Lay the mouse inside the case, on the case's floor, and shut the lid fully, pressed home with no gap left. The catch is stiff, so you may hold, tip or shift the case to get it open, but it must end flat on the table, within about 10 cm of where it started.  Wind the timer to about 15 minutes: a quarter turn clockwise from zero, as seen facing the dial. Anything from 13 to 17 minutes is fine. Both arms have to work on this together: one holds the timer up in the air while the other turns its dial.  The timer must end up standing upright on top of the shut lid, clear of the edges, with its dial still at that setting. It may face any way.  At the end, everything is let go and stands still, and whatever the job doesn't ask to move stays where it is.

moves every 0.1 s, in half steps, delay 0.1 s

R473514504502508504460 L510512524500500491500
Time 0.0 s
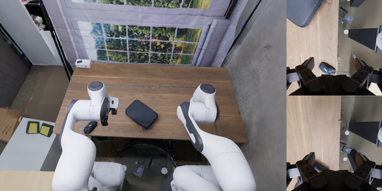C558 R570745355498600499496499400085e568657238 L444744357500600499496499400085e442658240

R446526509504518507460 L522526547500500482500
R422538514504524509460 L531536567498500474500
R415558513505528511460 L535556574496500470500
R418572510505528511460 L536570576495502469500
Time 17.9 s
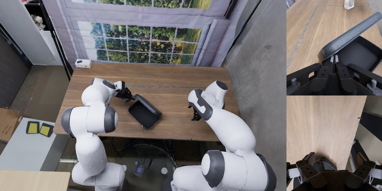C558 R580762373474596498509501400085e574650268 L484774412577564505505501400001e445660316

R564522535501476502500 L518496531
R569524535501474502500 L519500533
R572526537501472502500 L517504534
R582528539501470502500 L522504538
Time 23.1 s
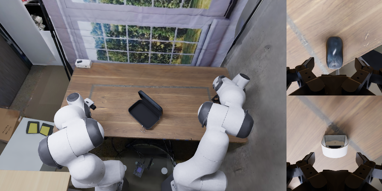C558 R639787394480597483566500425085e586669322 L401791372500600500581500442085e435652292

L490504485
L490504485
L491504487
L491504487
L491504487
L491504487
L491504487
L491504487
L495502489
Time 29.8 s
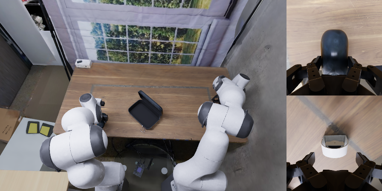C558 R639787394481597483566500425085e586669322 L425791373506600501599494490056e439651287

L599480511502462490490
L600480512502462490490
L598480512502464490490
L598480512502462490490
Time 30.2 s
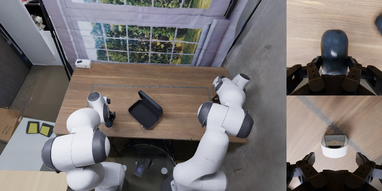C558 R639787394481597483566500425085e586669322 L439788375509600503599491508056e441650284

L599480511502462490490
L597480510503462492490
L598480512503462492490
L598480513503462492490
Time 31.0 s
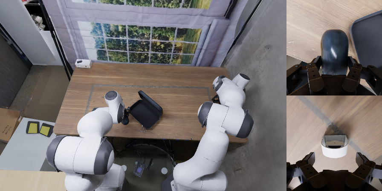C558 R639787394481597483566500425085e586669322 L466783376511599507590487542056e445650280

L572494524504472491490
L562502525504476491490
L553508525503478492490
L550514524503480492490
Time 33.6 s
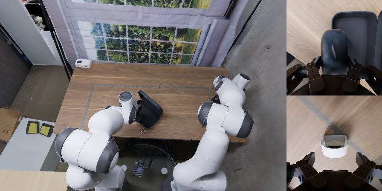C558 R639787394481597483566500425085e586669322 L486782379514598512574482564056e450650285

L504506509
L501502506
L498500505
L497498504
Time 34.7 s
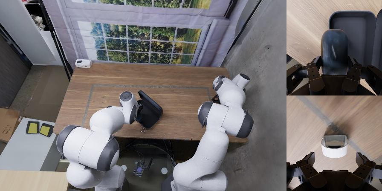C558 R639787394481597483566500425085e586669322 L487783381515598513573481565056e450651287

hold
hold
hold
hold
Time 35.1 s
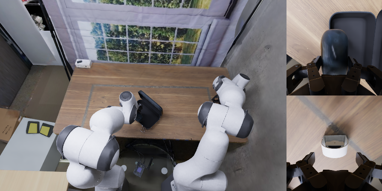C558 R639787394481597483566500425085e586669322 L487783381515598513574481565056e450651287

hold
L515524513500498500490
L529546526
L531550527498496501490
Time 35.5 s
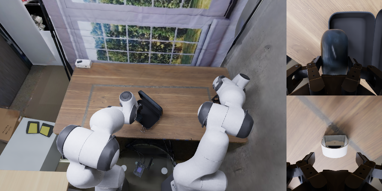C558 R639787394481597483566500425085e586669322 L488784381515598513574480564056e450651288

L539566534496494500490
L543574541496492502490
L534560537498494501490
L536562536
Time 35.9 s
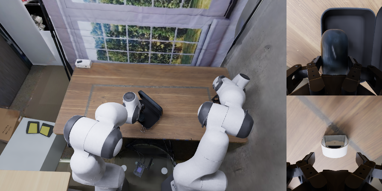C558 R639787394481597483566500425085e586669322 L492791385515598513573480566056e452653299

L538564537
L539566534
L539568534
L530562528
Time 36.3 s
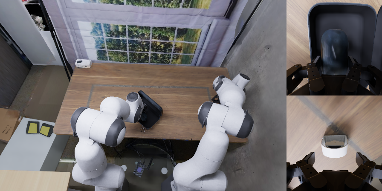C558 R639787394481597483566500425085e586669322 L497800390516598513572480566056e454658310

L520556521
L511548517
L506544513
L504530509500498504516
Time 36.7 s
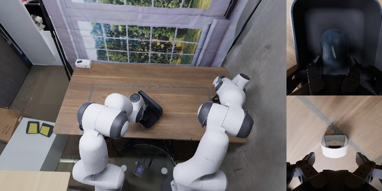C558 R639787394481597483566500425085e586669322 L500807392516598512572480566056e457662318

L504518507500498504516
L503510505500498504516
L502508504500498504511
L500508500
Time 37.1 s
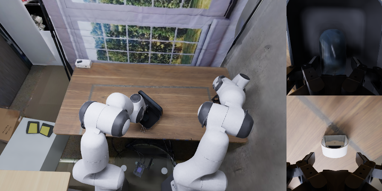C558 R639787394481597483566500425085e586669322 L501809393516598512572480567071e458664320

L500508500
L499508498
L499508498
L497508499
L497508499
L497506499
L499506498
L493482495
L488458490
L471436474
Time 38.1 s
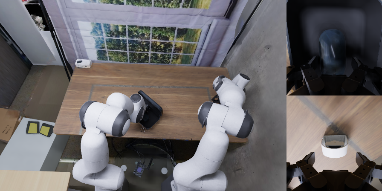C558 R639787394481597483566500425085e586669322 L501809394516598512572480567072e458664319

L455418455
L437410433
L426406419
L419386424490494498513
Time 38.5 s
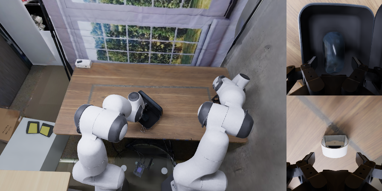C558 R639787394481597483566500425085e586669322 L497800392516598514571479567072e455659311

L419366436483486493513
L432344458479480488511
L446330478476478488500
L467328496475478486500
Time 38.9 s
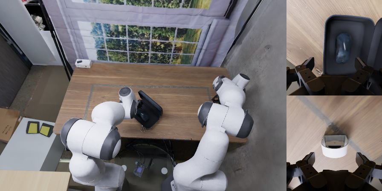C558 R639787394481597483566500425085e586669322 L487782387519598508565481574085e450652293

L487330513474476484500
L507350541474474484500
L524368562471472483500
L533416575470474486500
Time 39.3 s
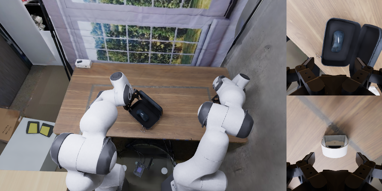C558 R639787394481597483566500425085e586669322 L485757391527596502555483582085e448650283

L538458584471476488500
L540492589472478489500
L530510570476484492500
L529530566476484492500
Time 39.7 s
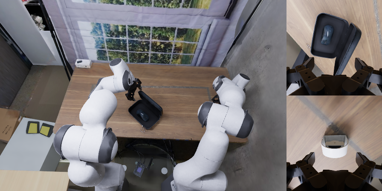C558 R639787394481597483566500425085e586669322 L491748403534594497546486588085e448651292

L530542563476484492500
L530550565476482492500
L522540549479486495500
L520554535479484493500
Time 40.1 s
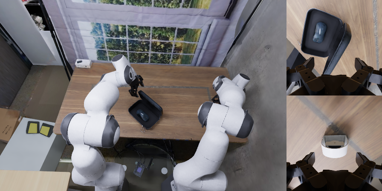C558 R639787394481597483566500425085e586669322 L496753412539592493539490592085e448655305

L518568522479484493500
L517582516477482494500
L511570513480484496500
L506576513486488498500
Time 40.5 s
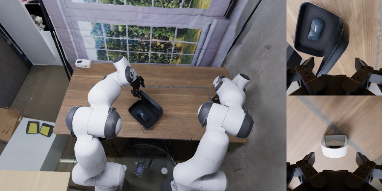C558 R639787394481597483566500425085e586669322 L499763416544589488533496594085e449660315

L500582509492492502500
L483578493495494503500
L466576477
L443566479
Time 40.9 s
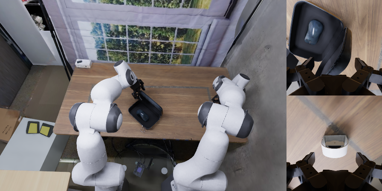C558 R639787394481597483566500425085e586669322 L499774417546588486530500595085e449663321

L421556490
L423540498
L419540507
L420544509
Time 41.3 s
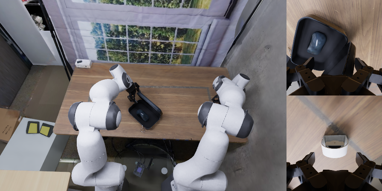C558 R639787394481597483566500425085e586669322 L490782417546588486529500596085e447665324

L432540507
L445550496
L459552489
L470554484
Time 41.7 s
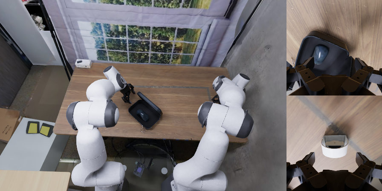C558 R639787394481597483566500425085e586669322 L480787418546588486529500596085e445667326

L475548481
L477542480
L478534482
L479528484
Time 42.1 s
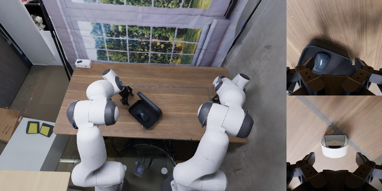C558 R639787394481597483566500425085e586669322 L477794417546588486529500596085e444669328

L479524486
L479522486
L481522485
L481524485
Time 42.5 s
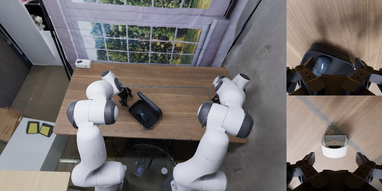C558 R639787394481597483566500425085e586669322 L475797416546588486529500596085e443669329

L484520486
L487516488
L490510489
L490506489
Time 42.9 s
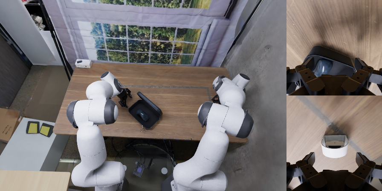C558 R639787394481597483566500425085e586669322 L474799415546588486529500596085e443670330

L493506490
L491506491
L491506491
L493506490
L493506490
L492506488
L492506488
L492506488
L492506488
L490506489
L493504490
L495502494
L497500495
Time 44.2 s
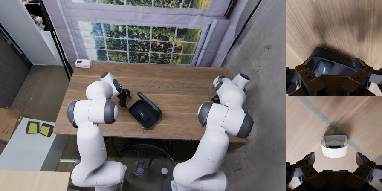C558 R639787394481597483566500425085e586669322 L473799415546588486529501596085e443670330

L500500496
L500500496
L500500496
L500500496
L500500496
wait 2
L499496498
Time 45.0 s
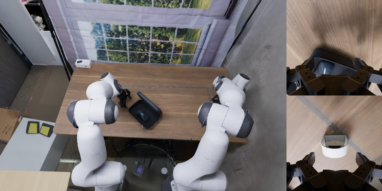C558 R639787394481597483566500425085e586669322 L473800414545588485529501596085e443670330

L497496499
L497496499
L499496498
L499496498
hold
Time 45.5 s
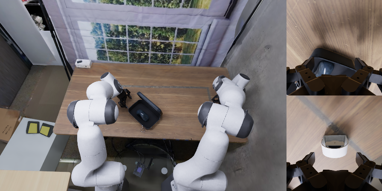C558 R639787394481597483566500425085e586669322 L473800414545588486529501596085e443670330

hold
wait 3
L514456511
L529410521
L555378538
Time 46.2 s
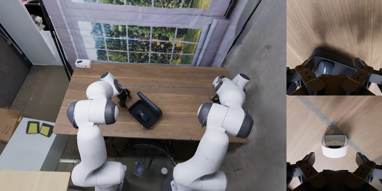C558 R639787394481597483566500425085e586669322 L473798415545588486529500596085e444669329

L574360550
L588374546
L593398538
L586444502495502503500
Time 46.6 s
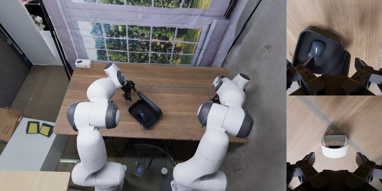C558 R639787394481597483566500425085e586669322 L484778421546588488529498596085e446665324

L577480470495502503500
L564504445493502504500
L534522429502500495500
L507532420513498485500
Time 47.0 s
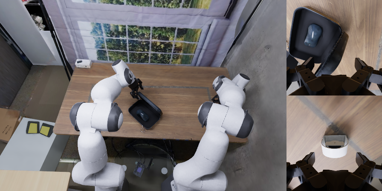C558 R639787394481597483566500425085e586669322 L497773418546588486530499595085e450663321

L470542432523498475500
L437550442528500470500
L436538461522500478500
L431534492512500492500
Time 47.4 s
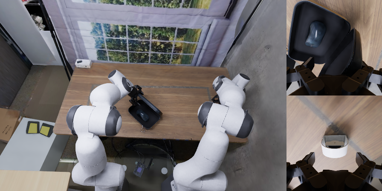C558 R639787394481597483566500425085e586669322 L495780409556583494529487595085e448660316

L437530521500500504500
L450524539497500508500
L448540544489502514500
L443558547480502519500
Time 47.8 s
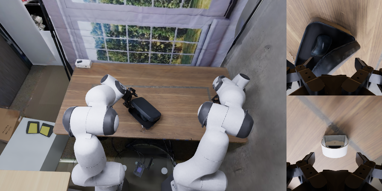C558 R639787394481597483566500425085e586669322 L485784409555583497528485595085e446660316

L452562542478502518500
L458568532480502514500
L469568522483502511500
L473564513487502509500
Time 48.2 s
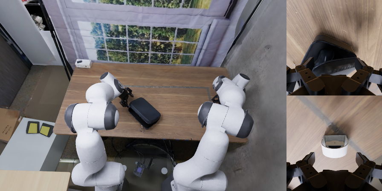C558 R639787394481597483566500425085e586669322 L477791412548587491529494596085e445664322

L483550511487502506500
L479532513491502504500
L478518513493502504500
L475510513
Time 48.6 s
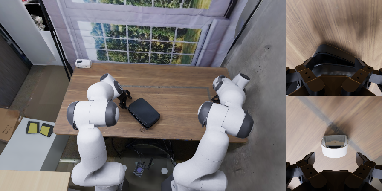C558 R639787394481597483566500425085e586669322 L473798412546588488529498596085e445667327

L477506512
L478506509496502500500
L479506506496504500500
L478506504495504498500
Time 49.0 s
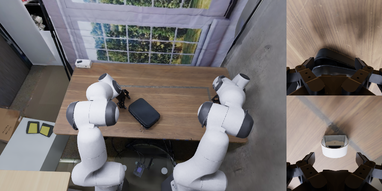C558 R639787394481597483566500425085e586669322 L470798413545589489528498596085e444667327

L478506504495504498500
L482504504495506498500
L487504504495506498500
L492504506495506498500
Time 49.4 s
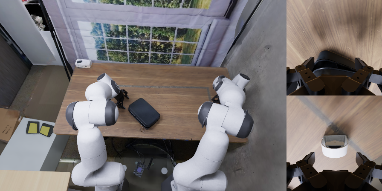C558 R639787394481597483566500425085e586669322 L468798413545589489527499596085e444667327

L496504506495506498500
L496504506495506498500
L495506507496506500500
L495506507496506500500
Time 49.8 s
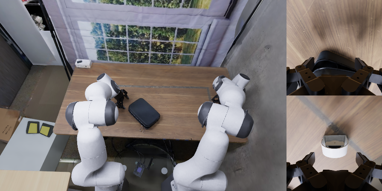C558 R639787394481597483566500425085e586669322 L467798412545589489527499596085e444667327

L495506507497506499500
L496506506496506497500
L496506506496506497500
L496506506496506497500
L496506506495506498500
L496506506495506498500
L495506507
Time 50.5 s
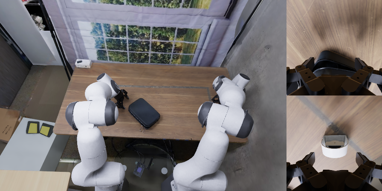C558 R639787394481597483566500425085e586669322 L467798412545589488528499596085e443667327

L495506507
L496506506
L496506506
L498506505
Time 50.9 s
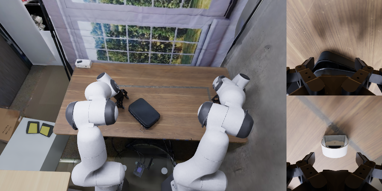C558 R639787394481597483566500425085e586669322 L467798413545588486529500596085e443668328

L502504504
hold
L504498500
L504496498
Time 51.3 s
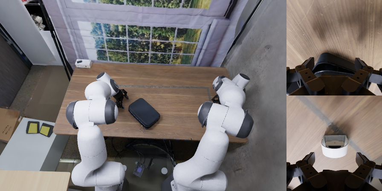C558 R639787394481597483566500425085e586669322 L466799414545588485530501595085e443669329

L504496498
L503496496
L501498497
L501498497
L501498497
L501468497502498499460
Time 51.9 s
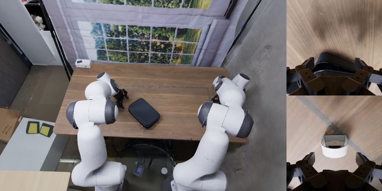C558 R639787394481597483566500425085e586669322 L467799414545588485530501595085e443669329

L500438496502498499460
L500418496501498502460
L520412477501498502460
L538416459501496502460
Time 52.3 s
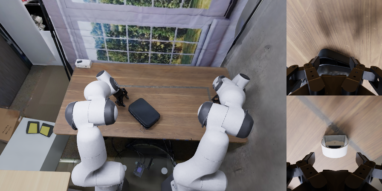C558 R639787394481597483566500425085e586669322 L467794414546588485531500595059e443667327

L538442456499496503460
R496524500 L552464438499496503460
R492548497501498502500 L560480427499496503464
R489564496 L564488423499496503473
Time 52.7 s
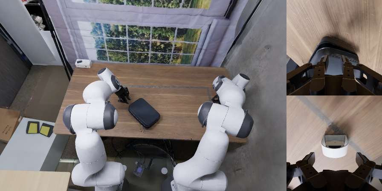C558 R639788394481597483566500425085e586669322 L473785411546588485532500595023e444663321

R489578492 L568498426502494504482
R489584492 L570504429504492503491
R487578493 L550526448505490502500
R489570496 L529544463505490502500
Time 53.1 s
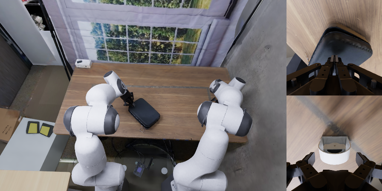C558 R637797392481596481567498426085e586671324 L483785401545588482534502594001e447660316

R490562498 L510546479504490500500
R492558497 L500542491504490500499
R496542500504498504500 L500536496504492500499
R496530502504498504500 L500536496504492500499
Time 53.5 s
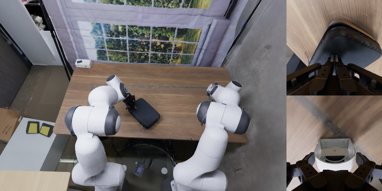C558 R635805391482596481566498425085e587674327 L485790398544588483532502595001e448660316

R500518504506498504460 L500536496504494500499
R502512508506498504460 L502534495506494499499
R501510506506498504460 L503530496506494499499
R501512506504498504460 L503526496506494499499
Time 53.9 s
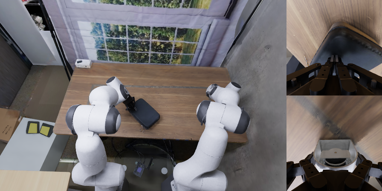C558 R635807390482596481567498425077e587674327 L484793397544588482532503595001e448661318

R501512506506498504460 L503526496506494499499
R501512506506498504460 L503526496506494499499
R499466507504504507490 L504478498505484493540
R498420505502508513490 L507432501504474487540
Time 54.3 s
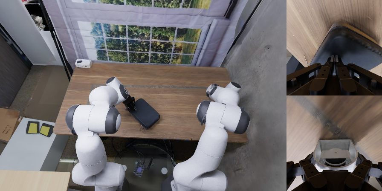C558 R635807390482596481566498425077e587674327 L485793398545588483531502595003e448661317

R498420505502508513490 L504434500504476487540
R500432504501508511490 L501444493504482491534
R499460503502506508490 L498464483502488495525
R496484500500504504490 L499482480498490496516
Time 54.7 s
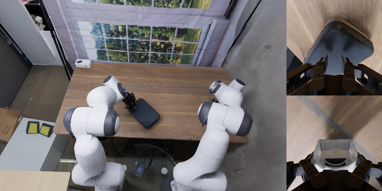C558 R636798391478596482565500424077e587672324 L485787400550586488525499597034e447659314

R496496500 L502492481498490496508
R494498501 L501494484498492496500
R494498501 L502492486499492498500
R494498501 L500492487499492498500
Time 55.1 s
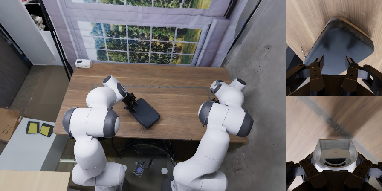C558 R636797391477596482564501423077e587671323 L485786399551585488525499597046e447659313

R494498501 L500492487499492498500
R494498501 L500492487499492498500
R496498502 L500492487499492498500
L500492487499492498500
L501492488499492498500
